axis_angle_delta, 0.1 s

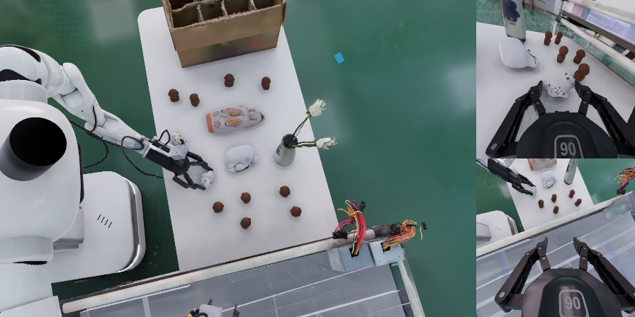R 342 -351 339, 27 45 -85, 94 -32 13, 63. L 330 47 33, 77 -52 -37, -43 -85 30, 77. Camera 404 -215 1333, 4 24 -97, 99 -15 0

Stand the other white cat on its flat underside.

right position: 0.0 0.0 0.0; gripper: 6.4
left position: -0.2 -0.3 -0.4; rotation: 0.74 -0.64 0.22 1.0; gripper: 3.7
